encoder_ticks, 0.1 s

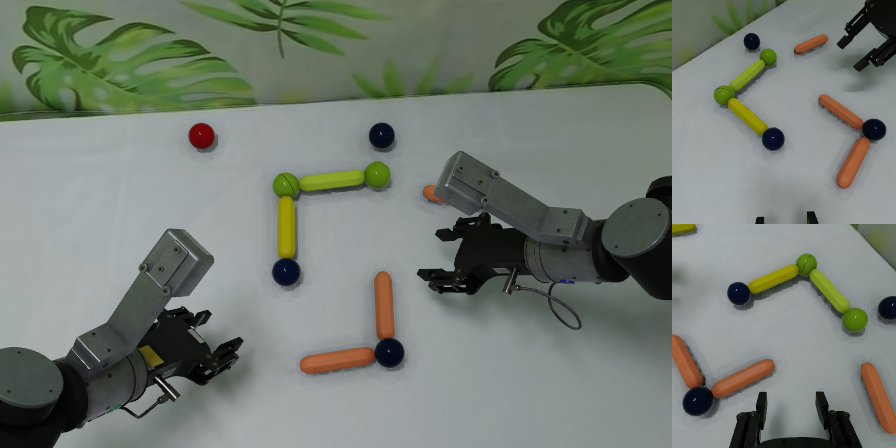R joints 88 62 -122 -112 73 18 2, 405 -111 80, 36 54 -76, 83 -56 -1, 46. L joints -30 76 64 -125 -59 32 -1, 349 148 81, 40 -49 -77, -78 -63 0, 41. Camera 115 49 830, 42 -6 -91, -14 -99 0
3044,2758,660,777,2882,2250,2066,46,1712,2912,2772,626,1377,2407,2032,41

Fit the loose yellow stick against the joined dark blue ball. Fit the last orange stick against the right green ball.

3067,2733,661,858,2855,2261,2165,46,1734,2953,2761,620,1309,2373,2099,42
